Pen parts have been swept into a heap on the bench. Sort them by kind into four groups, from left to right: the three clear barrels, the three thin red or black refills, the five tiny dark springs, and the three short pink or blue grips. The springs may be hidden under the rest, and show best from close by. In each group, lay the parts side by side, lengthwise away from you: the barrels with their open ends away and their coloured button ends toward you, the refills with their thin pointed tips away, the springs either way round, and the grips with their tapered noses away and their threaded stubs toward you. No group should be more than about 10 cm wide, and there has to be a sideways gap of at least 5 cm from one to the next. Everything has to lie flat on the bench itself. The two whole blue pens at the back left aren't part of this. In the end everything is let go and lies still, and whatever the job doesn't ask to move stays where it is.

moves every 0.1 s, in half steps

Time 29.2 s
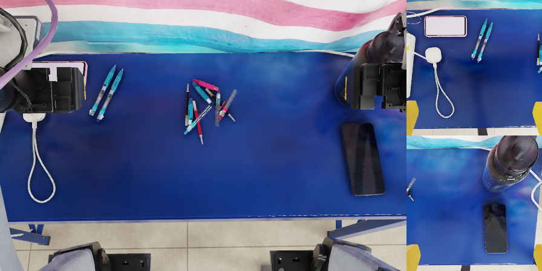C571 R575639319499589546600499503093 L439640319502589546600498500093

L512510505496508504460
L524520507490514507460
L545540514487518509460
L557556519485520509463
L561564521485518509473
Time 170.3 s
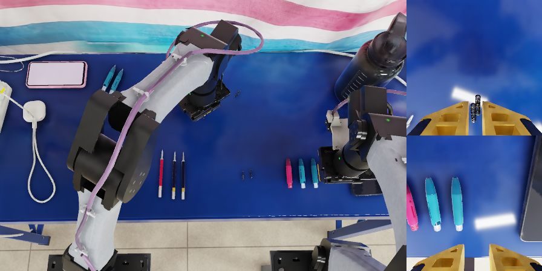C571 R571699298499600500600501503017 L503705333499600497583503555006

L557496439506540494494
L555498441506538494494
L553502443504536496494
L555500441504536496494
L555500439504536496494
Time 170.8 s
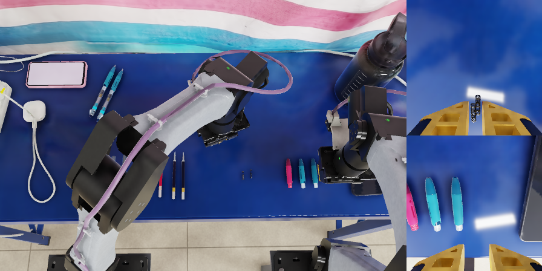C571 R571699298499600500600501503017 L512704319499600498593502536006

L551500439504534496494
L551500437504538496494
L553500437504540494494
L543502452502534496494
L536502466502536496494
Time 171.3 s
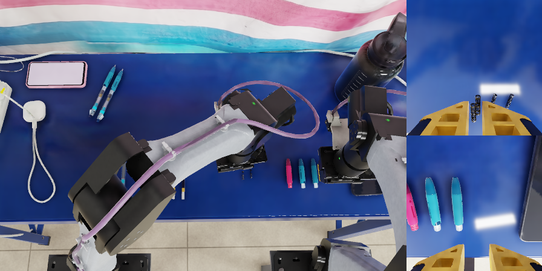C571 R571699298499600500600501503017 L520704305499600499599502516006

L529504476502538496494
L521518485502530496494
L515530489502522496494
L508534496502514496494
L508532500502510494494
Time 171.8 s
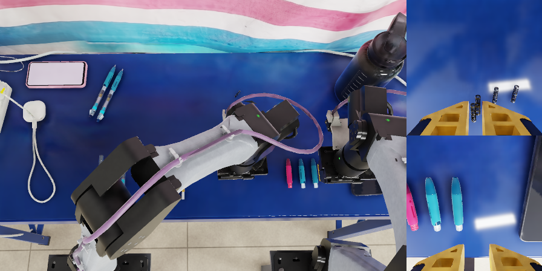C571 R571699298499600500600501503017 L520708302498600498600502505006

L510528503504508494494
L510526503502508494494
L512522503502508494494
L512518503502508494494
L510516503502508496494
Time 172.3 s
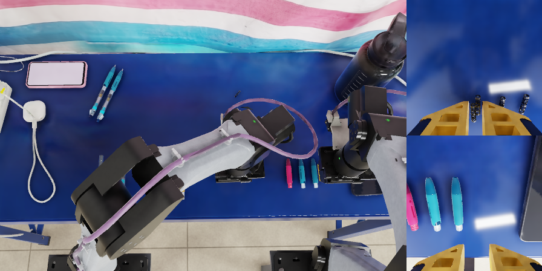C571 R571699298499600500600501503017 L520711301499600499600501504006

L510514503502508496494
L512510503502506496514
L510508503502506496508
L510506503502506496505
L510504503500506498500
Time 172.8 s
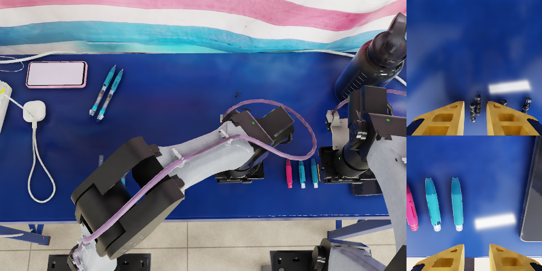C571 R571699298499600500600501503017 L520712301499600499600501504014

L510494503500506498500
L510484501500506498500
L510462501
L510440501
R489500511500510500507 L494422502
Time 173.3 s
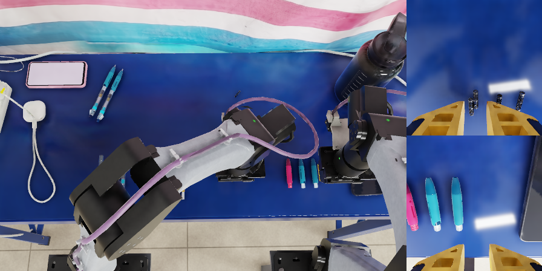C571 R571699298499600500600501502018 L521708302500600500600500503014

R479500523500516500507 L476416499
R462500544500522500500 L442440493
R447502563498524500500 L420464494
R440506573500528500500 L402488493494502506500
R459506554500524500500 L425502488492502508500
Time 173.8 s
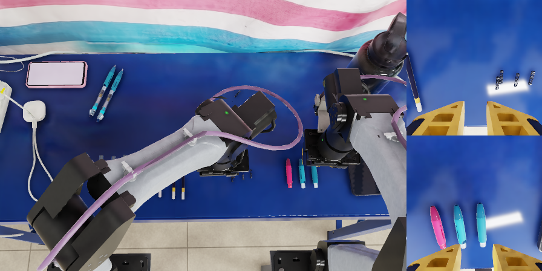C571 R563699307499600500600501494023 L510699302503600502600497503014

R459506552502526500500 L431504488494504506500
R453506556500526500500 L428502490496506504500
R438508569500526500500 L412500489496506502500
R453508552500520500500 L438496499
R455510550500522500500 L442498501
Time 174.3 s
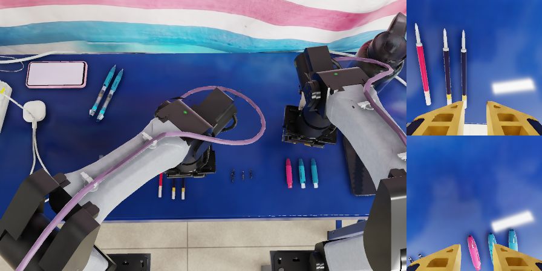C571 R554698317499600501598501482023 L495699301501600501600499504014

R451510551498524500500 L436502499498506500500
R438510565496524500500 L418504494496506502500
R454512544496520500500 L442500499
R456512540496520500500 L446498499498508500500
R454514540494522500500 L436502495498508500500
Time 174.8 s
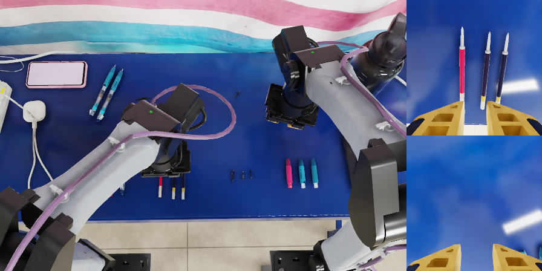C571 R545698329499600504596502471023 L483699301501600501600499504014

R439514557494524500500 L418504492496506502500
R454516534490518497500 L440500493498506500500
R457518526488520497500 L456500494496508500500
R455518524486522497500 L460502492494510502500
R444518539486524497500 L450504491494506502500
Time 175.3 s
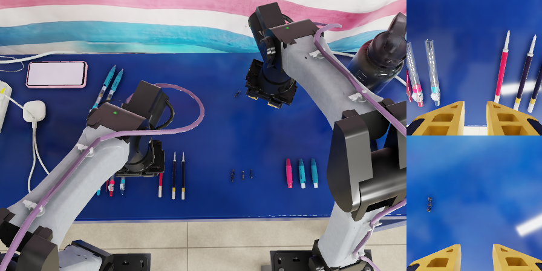C571 R535698342497600507592505461023 L471699301501600502600499504014

R459520520486518497500 L462502490494506502500
R463522514484518495500 L475502487494506500500
R468524508482518495500 L483500487494506500500
R461524516484518495500 L483502487494504502500
R465526510484516495500 L485502489494504500500
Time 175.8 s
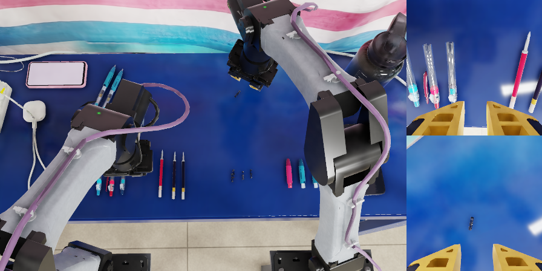C571 R527697352497600508588507452023 L467699302501600503600499503014

R480526491482512495500 L489502487492504500500
R487534485482514495500 L493502488492502500500
R491542481482514495500 L497502488492502500500
R487546483484514495500 L497502486494502500500
R485546485486514495500 L497502488494502500500
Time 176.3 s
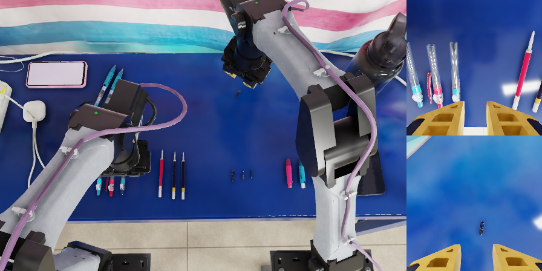C571 R525700354497600505584505446023 L466699301500600502600499502014

R487538485488510495500 L499502488494500500500
R489538487488506495500 L498502492
R493540488490504495500 L500502494
R495544488490502495500
R495542486490502495500
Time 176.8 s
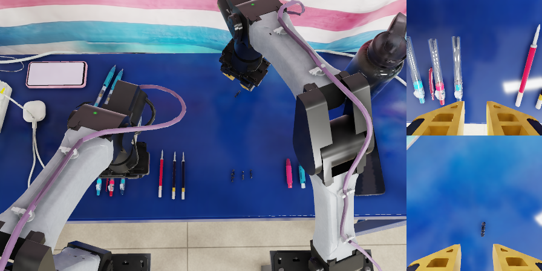C571 R524701353498600504582504443023 L465699300500600500600500502014

R495540486490502495500
R495540486490502495500
R495540486490500495500
R495540486490500495500
R495540486490500495500
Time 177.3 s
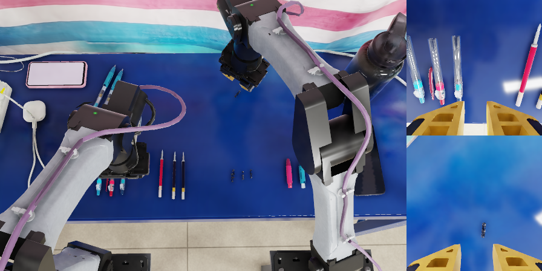C571 R524703353498600503582503442023 L465699300500600500600500502014

R497536486492500498500
R499524490
R500510496
hold
hold
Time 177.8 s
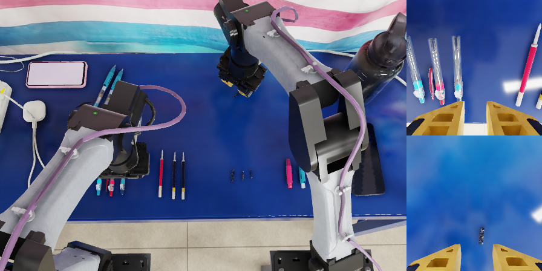C571 R523706352499600501582501442023 L465699300500600500600500502014

hold
hold
R500510496500506500500
R500520494500514500500
R500526492498514500500
R500524494500512500500
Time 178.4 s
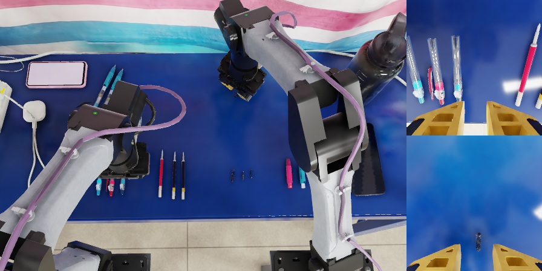C571 R524709351500600500579500438023 L465699300500600500600500502014

R498520498502508500500
R498522498
R498518500
R498518502
R498520500
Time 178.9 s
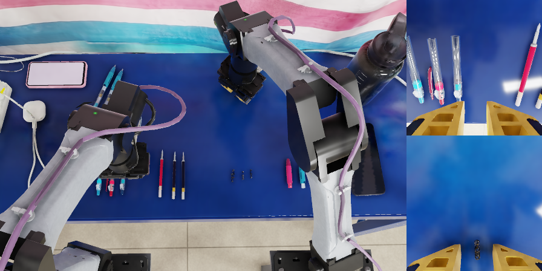C571 R524712350500600500577500436023 L465699300500600500600500502014

R500524498
R500524498500500500478
R500526498500500500478
R502524496498500500491
R502524496
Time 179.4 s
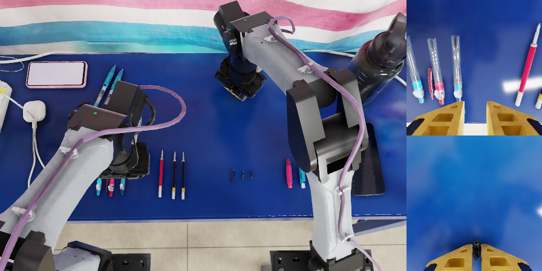C571 R523712351499600501577501436003 L465699300500600500600500502014

R502508496
R500492498
R498466502
R495438510
R496440508
R500456498
R507480482492500496498
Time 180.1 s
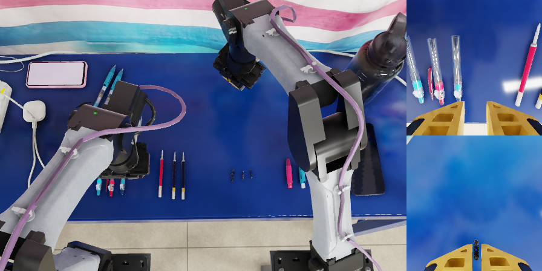C571 R522706354498600504577504436003 L465699300500600500600500502014

R509486480490500495498
R507486484494500498498
R505486488
R504488492
R502486496
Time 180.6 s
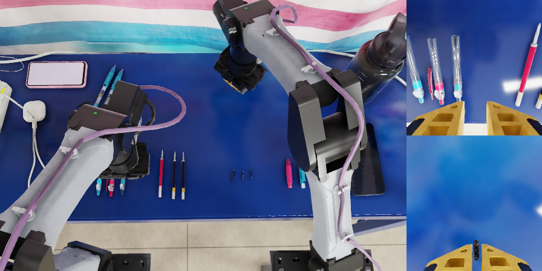C571 R523705352500600500577500436003 L465699300500600500600500502014

R500488500
R500490502
R500494502
R500494502
R500494502
R500494502
R500494502
R500494502
R500494502
R500496502
R500496502
R500496502
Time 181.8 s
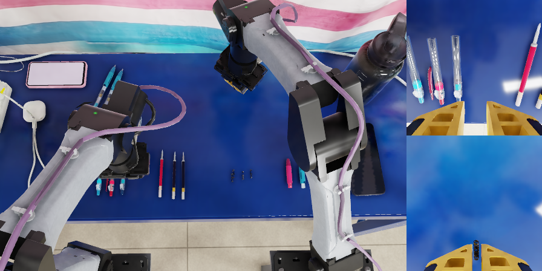C571 R523705352500600500577500436003 L465699300500600500600500502014

R497496488502488500498 L506488502500500500540
R494496472502476500498 L510478505500500500540
R489496443500466500498 L516464509500500500540
R480500427502462500498 L519450511500500500540
R474502421504462502498 L521442511500500500530
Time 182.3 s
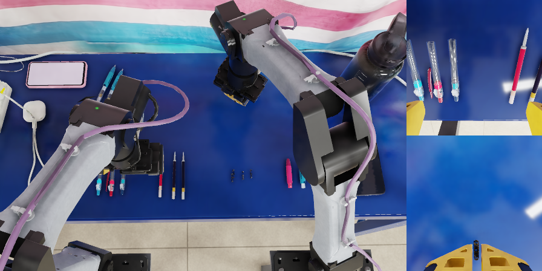C571 R522703341501600497585498447003 L467695302501600501600499501087

R479504451506472502498 L514456503498498502511
R480504455508472504498 L508468494
R481508451508472504498 L504474492
R480510427506466502498 L506472496
R479506451506474504498 L506474500
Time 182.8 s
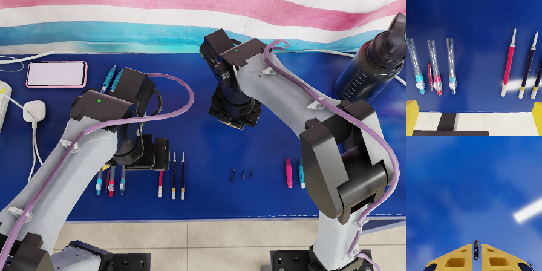C571 R519703327501600497593498462003 L468691302500600500600500501092

R478506453508474504498 L504478500
R479508449506474504498 L502484498
R480512425504468502498 L502484498
R481508449504474502498 L502484500
R481508449504472504498 L502484500
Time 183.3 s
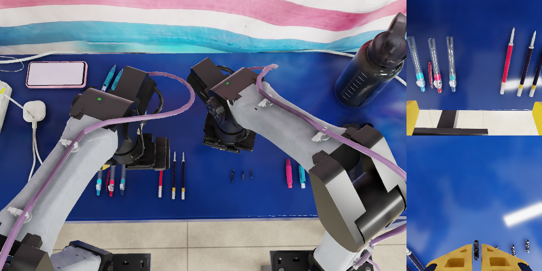C571 R516702314501600499598499478003 L469690302500600499600500502092

R481510445504470504498 L502486500
R483512437504468502498 L500492498
R483512445504464502498
R486514463504464502498
R493530482504472502498
